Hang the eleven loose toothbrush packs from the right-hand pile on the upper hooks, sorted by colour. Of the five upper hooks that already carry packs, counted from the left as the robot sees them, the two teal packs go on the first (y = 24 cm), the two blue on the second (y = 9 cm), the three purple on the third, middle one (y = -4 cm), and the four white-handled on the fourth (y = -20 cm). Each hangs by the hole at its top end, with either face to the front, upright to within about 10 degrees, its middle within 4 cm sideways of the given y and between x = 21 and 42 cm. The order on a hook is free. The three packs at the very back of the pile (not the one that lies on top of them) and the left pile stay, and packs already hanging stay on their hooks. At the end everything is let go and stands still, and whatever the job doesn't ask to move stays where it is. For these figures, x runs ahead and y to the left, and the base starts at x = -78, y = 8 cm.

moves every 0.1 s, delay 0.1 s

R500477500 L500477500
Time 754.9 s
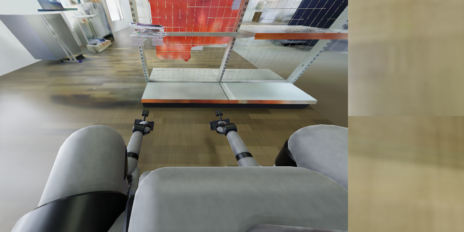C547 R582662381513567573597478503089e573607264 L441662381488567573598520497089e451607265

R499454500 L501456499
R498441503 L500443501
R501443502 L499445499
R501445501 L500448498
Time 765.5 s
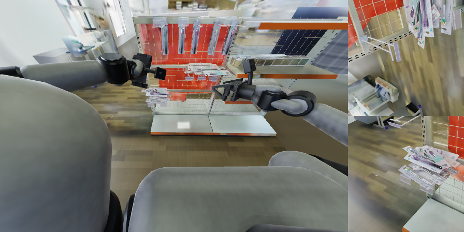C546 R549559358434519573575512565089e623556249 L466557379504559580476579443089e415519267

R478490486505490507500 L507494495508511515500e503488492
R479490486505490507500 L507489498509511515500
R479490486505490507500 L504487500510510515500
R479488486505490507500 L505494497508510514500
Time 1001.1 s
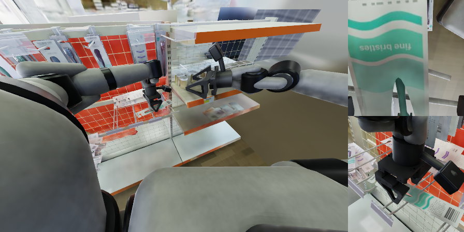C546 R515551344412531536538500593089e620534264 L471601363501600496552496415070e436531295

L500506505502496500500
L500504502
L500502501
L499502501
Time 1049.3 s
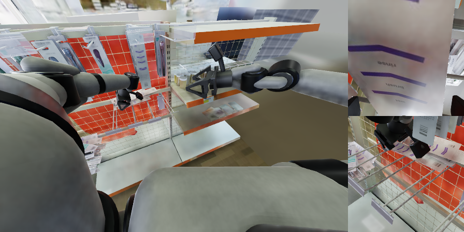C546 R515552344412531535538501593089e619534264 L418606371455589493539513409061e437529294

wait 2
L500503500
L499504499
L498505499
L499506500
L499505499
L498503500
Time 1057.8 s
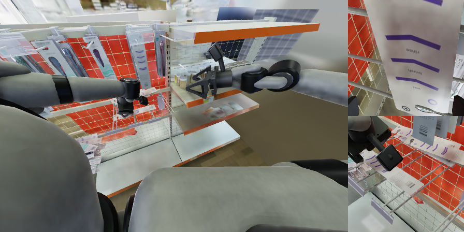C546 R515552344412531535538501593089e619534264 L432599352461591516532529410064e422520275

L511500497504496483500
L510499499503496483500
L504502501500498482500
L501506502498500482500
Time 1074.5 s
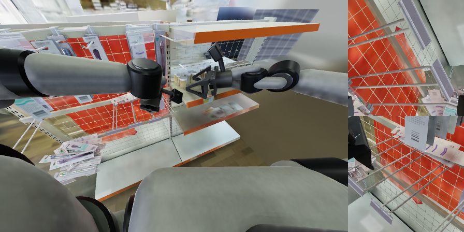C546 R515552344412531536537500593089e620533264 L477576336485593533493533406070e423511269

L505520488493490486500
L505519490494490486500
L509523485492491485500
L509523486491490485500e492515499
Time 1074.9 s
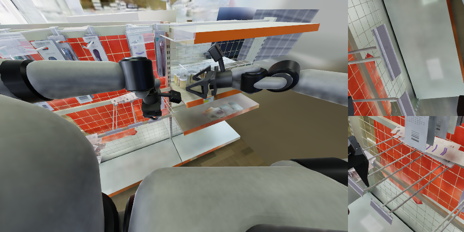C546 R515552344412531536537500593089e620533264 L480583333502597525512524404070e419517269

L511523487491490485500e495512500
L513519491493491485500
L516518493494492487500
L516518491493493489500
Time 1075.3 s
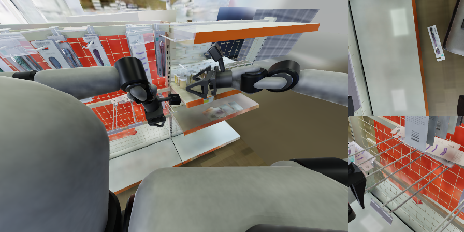C546 R515552344412531536537500593089e620533264 L485591328519597516528510405070e416523270

L515514494495494490500e502502502
L514510496496496492500e503496501
L510505499498497495500
L510502502500499496500
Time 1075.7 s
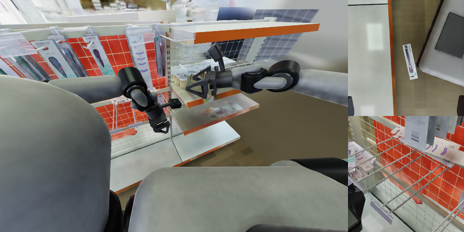C546 R515552344412531536537500593089e620533264 L489597325530595510537499407070e416526270

L509505498498499496500
L508506498498498496500e503497502
L508506498498498496500e504494501
L507503500499499497500
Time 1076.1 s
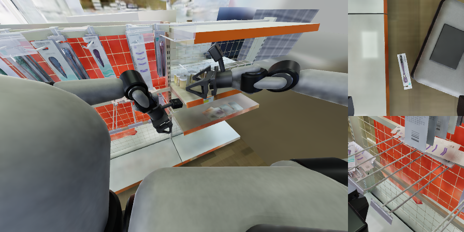C546 R515552344412531536537500593089e620533264 L492599325535593509539494408070e417526271

L506500502
L504501499
L503500499
L503500499
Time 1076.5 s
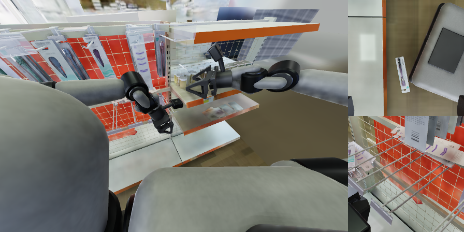C546 R515552344412531536537500593089e620533264 L493599326536593510540494408070e417525272

L503500499
hold
hold
hold
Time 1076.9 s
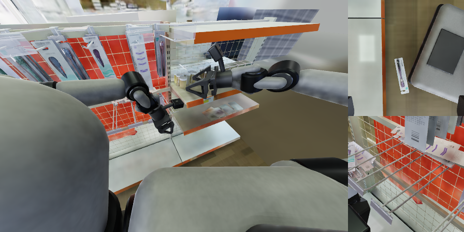C546 R515552344412531536537500593089e620533264 L494599325537593509539494408070e418526272

hold
B495498500
B491496500
B487494500
B484493500
B483493500
B483493500
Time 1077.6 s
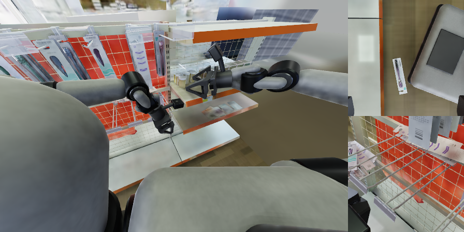C546 R516552344412531535537500593089e621534265 L495599325537593509540494408070e419526271

B483493500
B483493500
B483493500
B482492500
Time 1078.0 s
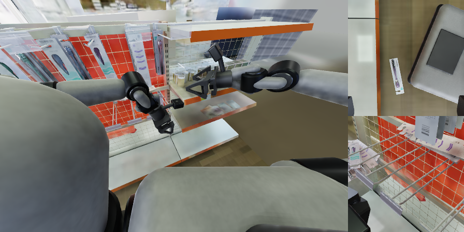C546 R519553341412531535537500593089e624535262 L499601323537593509539494408070e422527269

B482492500
B482492500
B483493501
B483493500
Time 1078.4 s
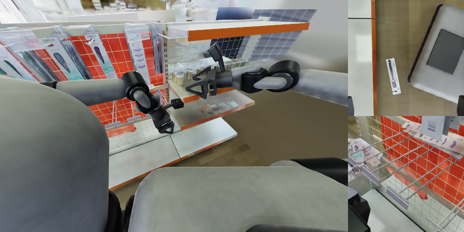C546 R516547343412531536538500592089e619528263 L495594325537593509539494408070e418520272

B483493500
B483493500
B483493500
B483493500
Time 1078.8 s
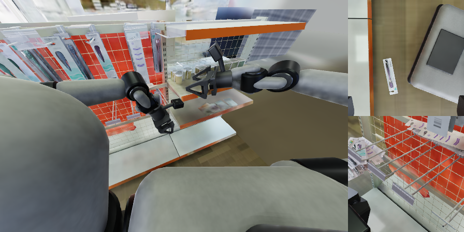C546 R516548341412531535537500593089e621529262 L496595323537593509539494408070e419522270

B483493500
B483493500
B482493501
B487495500
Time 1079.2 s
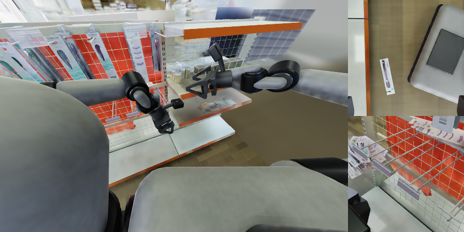C546 R514553342412531536538500593089e619534263 L494600324537593509539494408070e417527271

B491496500
hold
hold
hold
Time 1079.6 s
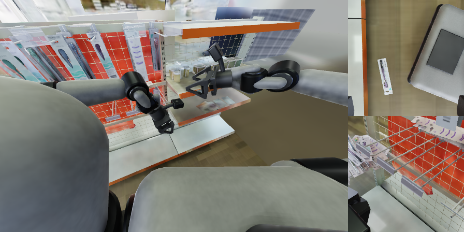C546 R514553344412531535537500593089e618534265 L493600326537593509540494408070e416527272

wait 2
R503515499 L494514502
R507529498 L489528505
R508538497 L483537505
R504525497 L489523502
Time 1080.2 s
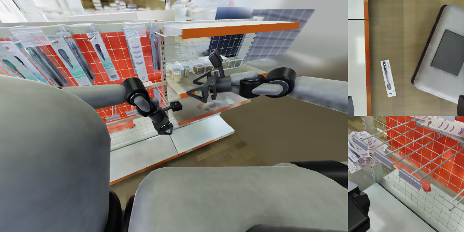C546 R515559345412532536538500593089e619537264 L491606328537592511539495408070e416529272

R503523496 L489521503
R505528496 L487527506e500505500
R507539495 L482536505e500509501
R503526495 L489522502
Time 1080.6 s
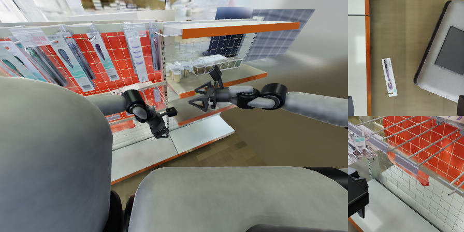C546 R518571345413532537538499592089e620543263 L485617329537593510540494409070e416532272

R502522495e502502500 L494519505
R504527496e502501501 L491527505
R506533495 L485535505
R502518497 L490523501
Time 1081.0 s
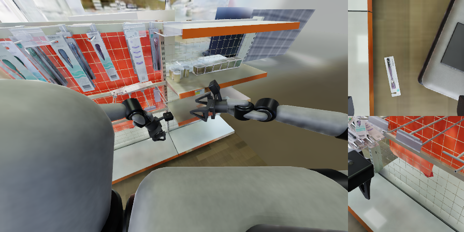C546 R521583343412532536538501592089e621545262 L481626332537592511540495409070e416536273

R504523498 L493522501
R506530498e500498508 L490527504
R507539496e499497511 L485536505
R502519497 L491523502
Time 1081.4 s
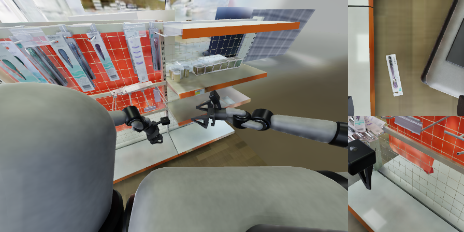C546 R523595342412531535538502593089e621547263 L477637334536592511540495409070e416541273

R503514501 L494521502
R507528499 L491526506
R508539497e494496520 L484535507
R503526496e494488522 L490523501
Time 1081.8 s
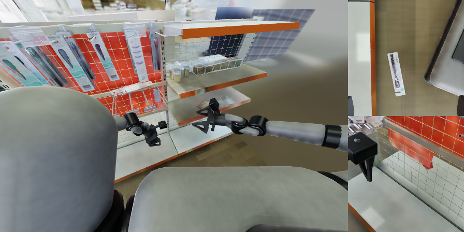C546 R526604342412530536538501593089e620548266 L473647335536593510540494409070e417547275

R502521498 L494520503
R504520502504499500500 L492525507
R508537497e487502525 L485534507
R503526494e487493526 L491523500
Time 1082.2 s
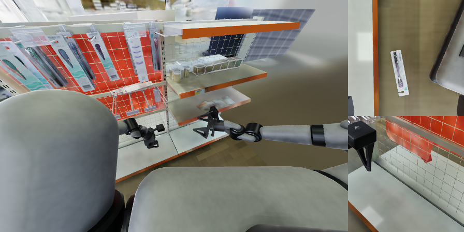C546 R528615342412530537538500592089e617547274 L468657337536593511540495409070e418553276

R502524496 L494521503
R504524501 L491525508
R508539497e437486573 L485533507
R500526493e447491555 L492523499
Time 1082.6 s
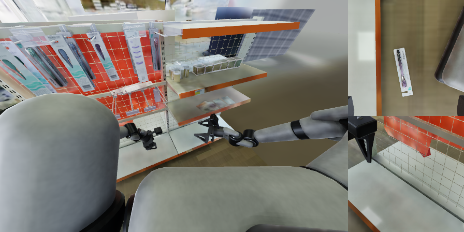C546 R531626342412530537539500592089e607544287 L464667340536593511540495409070e421560277

R498524495500497499500e448505543 L496523498499499500500
R504530498 L496528500500499501500e501529497
R507540497498499496500 L492537502500499502500
R505528499500500501500 L494530495
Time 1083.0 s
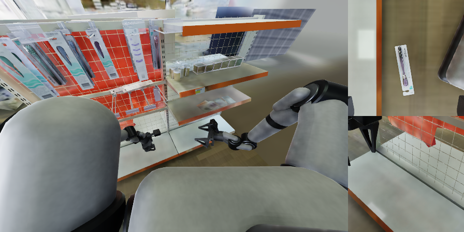C546 R533629337412531536539501592089e591538300 L462669339536593511541495409070e422560275

R504517500 L496517496
R504522499 L494521498499499502500
R507529498499499498500 L489530499499498504500
R506525499501499501500 L491524498499499503500
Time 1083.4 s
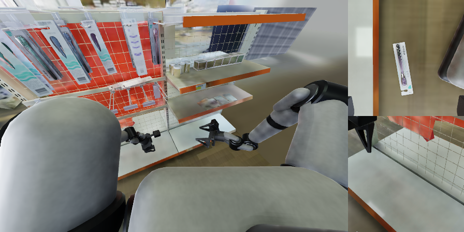C546 R536630344412532535537501593089e593540308 L462671342535593511544494410070e425562278

R506529498 L491528498499498503500
R504521498 L493521499
R505528498 L491527500499498503500
R505531497499499498500 L488534498499498504500
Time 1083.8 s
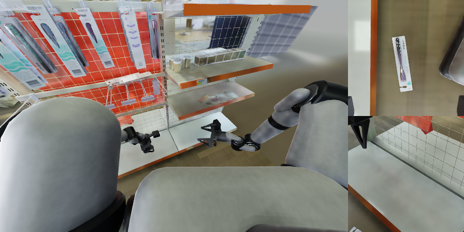C546 R538632340413531538540501592089e593542302 L461673339532594509543494410070e423563277

R505526497501499501500 L491525499
R505529498 L491528499499499503500
R504521498e506525496 L493521499
R506527498 L490527499499498503500
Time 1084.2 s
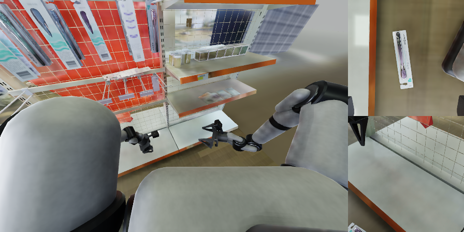C546 R539631337413531539541501591089e592541299 L458672336530595508543494410070e421561275

R507531497498499498500 L488533499499498504500
R504526497500498501500 L492525498500498503500
R505528498 L491528498500498503500
R504521499e516526488 L495521498
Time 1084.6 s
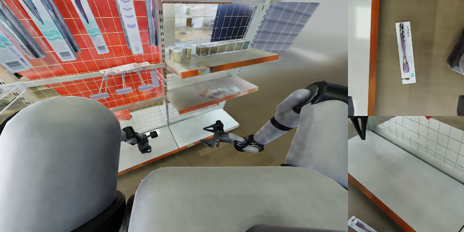C547 R544639336413532537539501592089e596548298 L458680334527596509546495411070e424569274

R506528497e513526491 L489528499499498503500
R507531497499499498500 L488534498499498504500
R504526497501498501500 L491525499499499503500
R505530498 L491527498499498503500
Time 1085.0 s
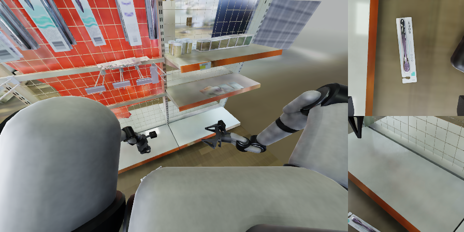C546 R541634339413532537540501592089e594544299 L451675337524597509548496412070e419563276

R503522498e516527487 L495520499
R505528497e512526490 L491527499500498503500
R506531497499500498500 L488534498500498503500
R503526497500499500500 L491526498
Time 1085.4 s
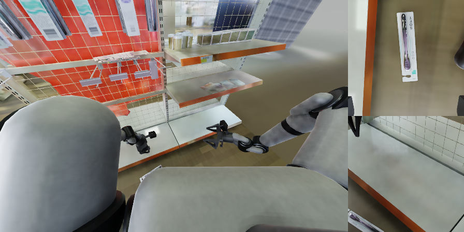C546 R546632338413531538540501592089e600542295 L452672336522597509549497413070e420560276

R505529497 L491529497499499503500
R504521498e515527486 L495519500
R505527497e512528489 L491526499499499503500
R506530498500499499500 L489533499499498504500
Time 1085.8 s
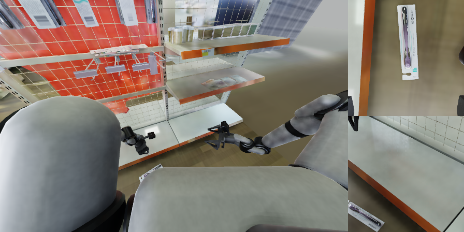C546 R550632338413532538540501592089e605542294 L452672336520598508550497414070e423560277

R504526498501498501500 L491525499500498503500
R505530497 L492527499500498503500
R504522497e512528487 L495521499
R505528497e510528490 L490527498499499503500
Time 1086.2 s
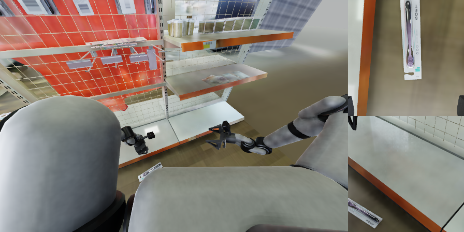C546 R547633338413532537539501592089e602543293 L446673335518598508552498415070e419560275

R507531497499500498500 L488534497499498504500
R504526498501498501500 L490526498499498503500
R505530497 L491527498499499503500
R504522498e508527491 L496520499
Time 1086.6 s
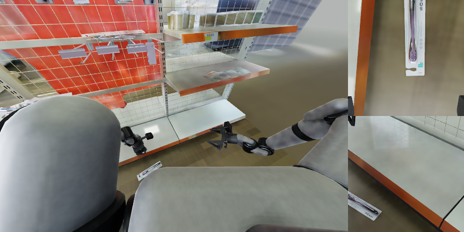C545 R554631339412532536538501592089e609542293 L447672335514599508555499416070e423558276

R504528497 L492527497499499503500
R507533496498500498500 L490533497499498504500
R504527497500499500500 L493525498500498503500
R505529497 L493528497
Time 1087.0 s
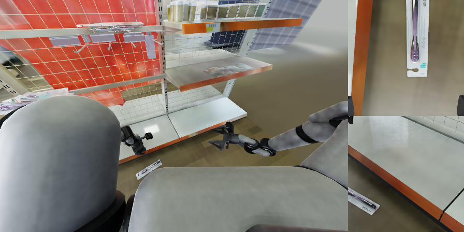C546 R555634338413532537539501592089e610545290 L445674334511599507555500417070e422560276

R504522498 L496520498499499501500
R505528497 L495526496
R507532496499499498500 L498534492
R505527497500498501500 L499526494
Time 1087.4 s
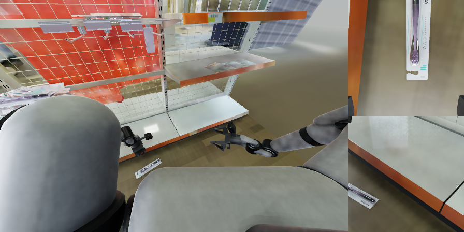C546 R558633334413532538540501592089e613544283 L445672331511599507555500417070e423559273

R504529497e507531490 L501529491
R504522498e507527490 L499521494
R506528499 L497526494
R506531497500499498500 L499533491
